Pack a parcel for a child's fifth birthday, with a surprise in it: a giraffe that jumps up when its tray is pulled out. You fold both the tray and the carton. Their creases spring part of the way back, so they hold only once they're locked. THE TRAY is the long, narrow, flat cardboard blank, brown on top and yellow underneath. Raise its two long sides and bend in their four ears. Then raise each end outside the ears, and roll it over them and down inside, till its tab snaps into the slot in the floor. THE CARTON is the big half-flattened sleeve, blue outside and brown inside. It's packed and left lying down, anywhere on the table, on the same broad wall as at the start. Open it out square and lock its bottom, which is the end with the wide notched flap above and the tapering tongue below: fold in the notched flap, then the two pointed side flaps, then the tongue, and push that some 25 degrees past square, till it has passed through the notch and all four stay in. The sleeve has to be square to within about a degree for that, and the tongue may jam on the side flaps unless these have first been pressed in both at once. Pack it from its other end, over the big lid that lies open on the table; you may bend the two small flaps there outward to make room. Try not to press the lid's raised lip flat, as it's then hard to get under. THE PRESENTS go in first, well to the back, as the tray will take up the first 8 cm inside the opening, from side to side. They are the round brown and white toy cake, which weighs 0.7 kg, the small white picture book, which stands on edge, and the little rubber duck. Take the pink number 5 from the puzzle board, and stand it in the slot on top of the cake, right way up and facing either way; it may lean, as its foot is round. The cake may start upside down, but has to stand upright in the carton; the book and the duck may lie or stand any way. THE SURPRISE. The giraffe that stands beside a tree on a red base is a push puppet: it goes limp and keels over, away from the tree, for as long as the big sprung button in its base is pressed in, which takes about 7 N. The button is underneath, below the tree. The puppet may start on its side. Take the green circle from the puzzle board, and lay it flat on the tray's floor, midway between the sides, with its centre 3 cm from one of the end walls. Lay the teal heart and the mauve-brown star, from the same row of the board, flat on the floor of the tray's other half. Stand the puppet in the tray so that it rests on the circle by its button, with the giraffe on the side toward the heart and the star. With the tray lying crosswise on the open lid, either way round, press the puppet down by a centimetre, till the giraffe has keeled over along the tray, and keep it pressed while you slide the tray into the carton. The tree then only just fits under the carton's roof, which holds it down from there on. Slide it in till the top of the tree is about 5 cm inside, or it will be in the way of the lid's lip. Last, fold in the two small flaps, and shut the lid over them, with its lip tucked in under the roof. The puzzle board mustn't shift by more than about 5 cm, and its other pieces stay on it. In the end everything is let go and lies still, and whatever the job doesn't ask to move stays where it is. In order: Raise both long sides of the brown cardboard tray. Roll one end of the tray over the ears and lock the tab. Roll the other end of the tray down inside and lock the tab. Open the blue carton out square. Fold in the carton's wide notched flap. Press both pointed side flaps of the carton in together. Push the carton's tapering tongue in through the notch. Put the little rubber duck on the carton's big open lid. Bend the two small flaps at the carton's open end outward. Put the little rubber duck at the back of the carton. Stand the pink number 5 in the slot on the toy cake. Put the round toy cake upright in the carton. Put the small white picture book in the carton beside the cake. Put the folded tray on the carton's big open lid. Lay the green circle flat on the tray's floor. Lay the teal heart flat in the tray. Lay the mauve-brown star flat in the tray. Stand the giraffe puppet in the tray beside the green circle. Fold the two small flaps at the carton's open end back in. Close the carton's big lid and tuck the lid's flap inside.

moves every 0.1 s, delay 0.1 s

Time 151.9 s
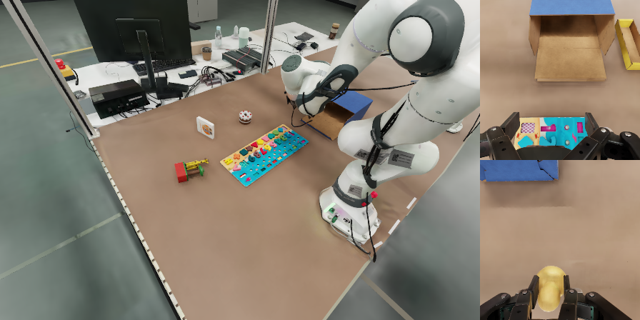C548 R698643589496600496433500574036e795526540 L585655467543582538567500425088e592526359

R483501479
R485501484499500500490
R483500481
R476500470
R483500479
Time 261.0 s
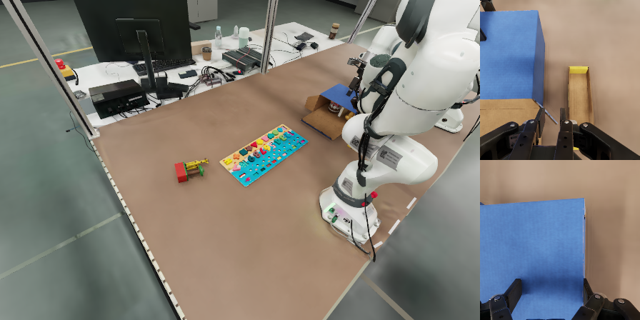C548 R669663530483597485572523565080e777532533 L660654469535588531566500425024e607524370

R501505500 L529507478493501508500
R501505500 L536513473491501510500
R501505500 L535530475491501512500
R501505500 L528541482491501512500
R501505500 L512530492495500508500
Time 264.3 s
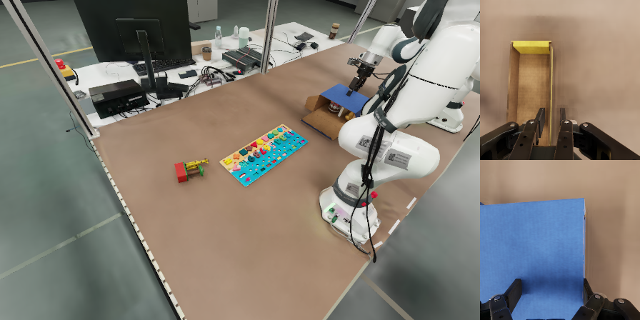C548 R669663530483597485572523565080e777532533 L679686458518597516566500425022e633533394

R501505500 L500500501500500500479
R501505500 L500501500500500500488
R501505500
R501505500
R501505500
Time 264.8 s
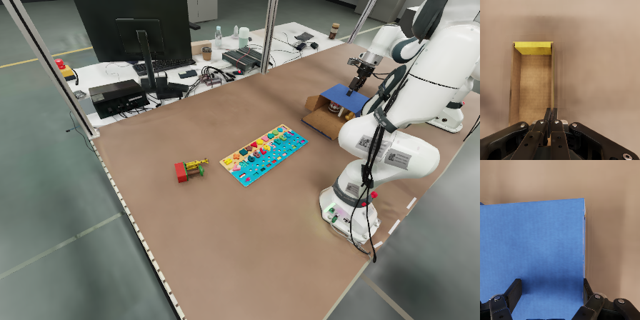C548 R669663530483597485572523565080e777532533 L680686459518597516566500425003e633533394

R501505500
R501505500
R501505500
R501505500
R501505500
R501505500
R501505500
R501505500
R501505500
R501505500
R501505500
R501505500
R501505500
R501505500
R501505500
R501505500
R501505500
R501505500 L496488497
R501505500 L491475493
R501505500 L479465481
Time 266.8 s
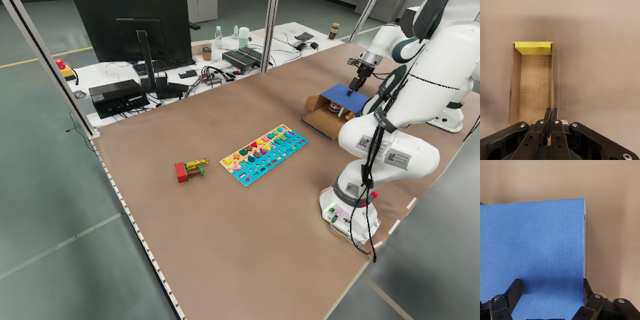C548 R669663530483597485572523565080e777532533 L678683458518597516566500425003e629531389

R501505500 L470466472
R501505500 L469465473500503500497
R501505500 L475459480500507500497
R501505500 L486447491500513500497
R501505500 L491442497500518500497
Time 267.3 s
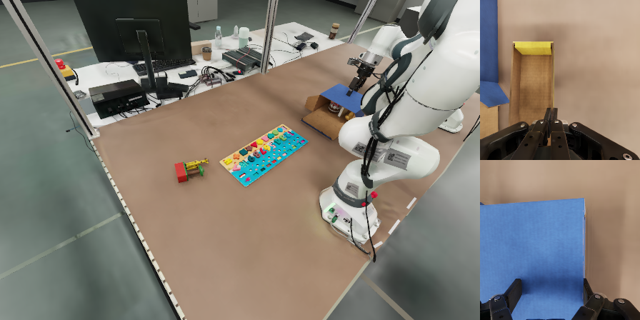C548 R669663530483597485572523565080e777532533 L667665448520597515560500420003e614524366

R501505500 L496439501499519500497
R501505500 L495440502499518500497e478507460
R501505500 L488450508499518501497e486506476
R501505500 L481460513499519501497
R501505500 L474479520499516501497
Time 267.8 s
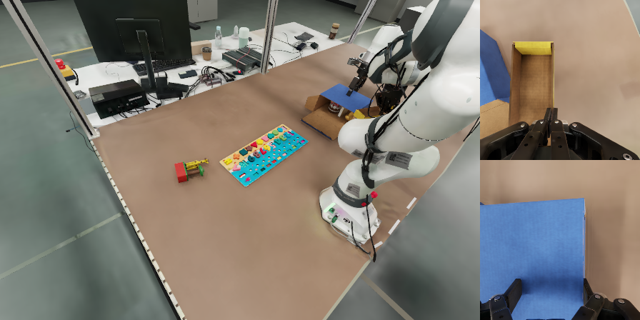C548 R669663530483597485572523565080e777532533 L664637450524597508530500405003e601526346

R501505500 L472490523500513500497
R501505500 L472498522500512500497
R501505500 L472497523500512500497
R501505500 L471496523499512501497
R501505500 L471498524499512501497
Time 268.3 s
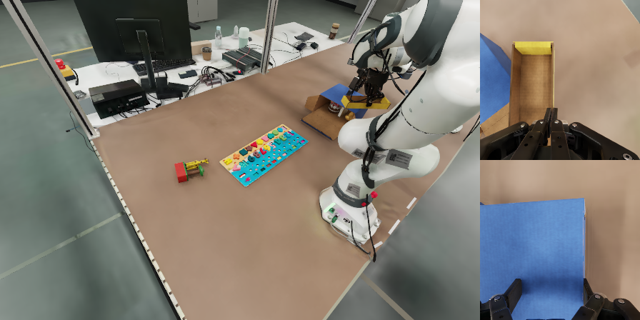C548 R669663530483597485572523565080e777532533 L649633462525597501503500400003e601525354

R501505500 L479499517499508500497
R501505500 L479498516500508500497
R501505500 L477498517500510500497
R501505500 L470498524500511500497
R501505500 L478498518499508500497
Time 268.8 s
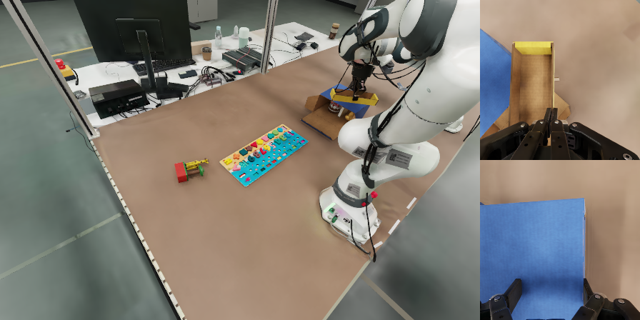C548 R669663530483597485572523565080e777532533 L636633473524597497485501401003e603524363

R501505500 L481500516499508500497
R501505500 L478502518500511500497
R501505500 L471504523500512500497
R501505500 L477513518499514500497
R501505500 L483522514499515500497
